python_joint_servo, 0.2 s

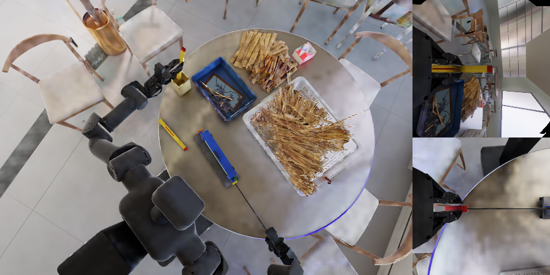R joints 42 -75 -14 -105 3 11 58, 287 -460 71, 1 16 -99, 100 -9 0, 20. L joints 26 48 24 -100 51 11 3, 487 596 251, 94 20 -27, 20 -98 -6, 21. Camera 182 -24 1450, 13 16 -98, 78 -62 0
right.servo_j([0.740, -1.309, -0.239, -1.829, 0.047, 0.188, 1.012])
right.gripper.move(0.020)
left.servo_j([0.455, 0.846, 0.426, -1.738, 0.883, 0.188, 0.046])
left.gripper.move(0.021)

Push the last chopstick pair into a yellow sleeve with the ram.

right.gripper.move(0.012)
left.servo_j([0.438, 0.807, 0.367, -1.670, 0.837, 0.116, 0.017])
left.gripper.move(0.000)
